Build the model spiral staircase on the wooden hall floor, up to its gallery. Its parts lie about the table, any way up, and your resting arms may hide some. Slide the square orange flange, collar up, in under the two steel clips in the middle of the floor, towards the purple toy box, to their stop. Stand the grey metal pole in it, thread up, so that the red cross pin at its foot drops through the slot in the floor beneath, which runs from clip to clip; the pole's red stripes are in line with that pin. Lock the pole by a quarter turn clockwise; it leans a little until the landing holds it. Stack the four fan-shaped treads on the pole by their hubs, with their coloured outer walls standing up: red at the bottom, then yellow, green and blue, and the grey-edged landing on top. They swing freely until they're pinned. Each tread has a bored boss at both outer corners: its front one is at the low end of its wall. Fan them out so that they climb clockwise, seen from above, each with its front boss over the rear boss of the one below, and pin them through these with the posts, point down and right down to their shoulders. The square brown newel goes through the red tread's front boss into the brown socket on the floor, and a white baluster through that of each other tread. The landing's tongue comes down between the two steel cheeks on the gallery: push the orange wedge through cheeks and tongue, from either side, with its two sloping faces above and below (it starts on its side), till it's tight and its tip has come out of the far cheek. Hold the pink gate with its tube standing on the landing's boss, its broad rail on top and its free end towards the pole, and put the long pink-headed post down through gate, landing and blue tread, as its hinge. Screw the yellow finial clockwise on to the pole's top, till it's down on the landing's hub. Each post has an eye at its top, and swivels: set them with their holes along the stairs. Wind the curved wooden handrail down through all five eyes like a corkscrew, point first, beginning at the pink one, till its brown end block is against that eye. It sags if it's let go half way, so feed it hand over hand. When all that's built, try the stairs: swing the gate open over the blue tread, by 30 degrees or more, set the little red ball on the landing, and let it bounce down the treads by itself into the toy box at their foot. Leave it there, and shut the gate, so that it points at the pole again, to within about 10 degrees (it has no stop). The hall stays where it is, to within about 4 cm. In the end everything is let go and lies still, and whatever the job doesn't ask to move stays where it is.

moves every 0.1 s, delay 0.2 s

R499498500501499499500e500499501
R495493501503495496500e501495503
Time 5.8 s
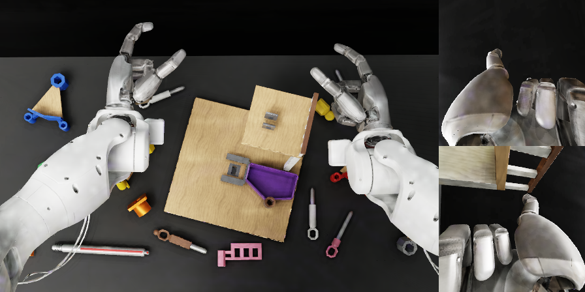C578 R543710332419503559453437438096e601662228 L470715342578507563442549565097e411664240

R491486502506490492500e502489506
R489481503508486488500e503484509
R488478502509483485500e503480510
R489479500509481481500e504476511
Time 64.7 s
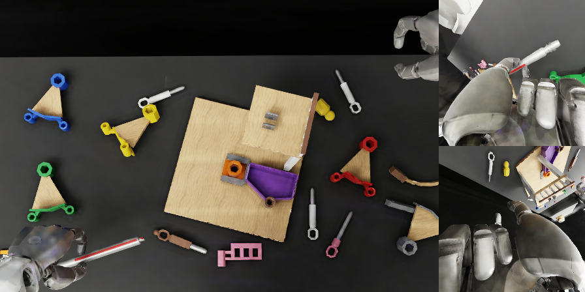C578 R571694331474596502491500400030e607653228 L429737246530593479472530591013e376627198

L514500498492484487491e499511492
L516499499491484486491e499512493
L518498501491483486491e500513494
L520498501491483485491e500513494
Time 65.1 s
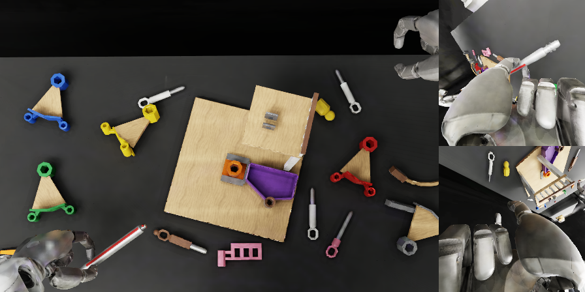C578 R571694331474596502491500400030e607653228 L436737245556580477457551574013e376632195

L521496503491483484491e500514494
L523494504490483483491e501514495
L524492507490483482491e501515495
L524491509490482481491e502516496
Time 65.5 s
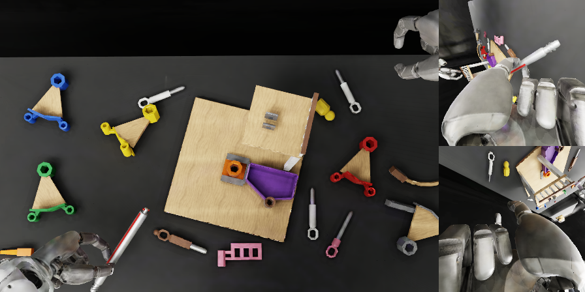C578 R571694331474596502491500400030e607653228 L444736245576563484454570555013e376637192

L524490510490482481491e502516497
L524489512490483481491e503516498
L524487515490484480491e503517499
L524485516490484479491e504517499
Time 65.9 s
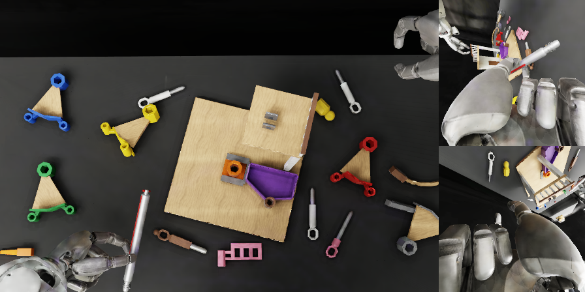C578 R571694331474596502491500400030e607653228 L456731250595533501468591527013e377645191

L522485517490483479491e504517500
L521485518489484479491e505517501
L520484519489485479491e505517502
L519483520489485480491e506517503
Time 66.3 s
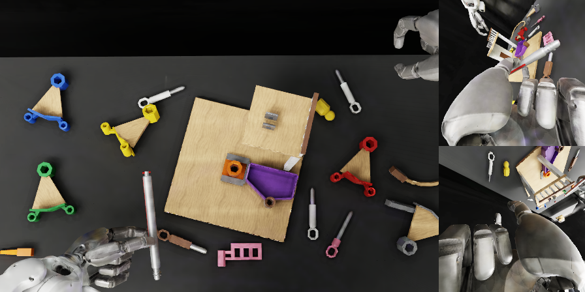C578 R571694331474596502491500400030e607653228 L466725257597503523495600506013e379652191

L518484521488486480491e506517505
L516485521488486479491e507517506
L515485521489486480491e507516506
L514487520488487481491e508515507
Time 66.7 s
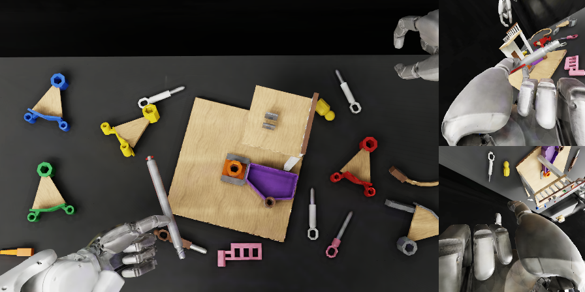C578 R571694331474596502491500400030e607653228 L473719266587481546527596489013e382660193

L514488520487488481491e508515508
L513490519488489481491e509515509
L512491519488490482491e509514510
L512492518487490483491e509512510
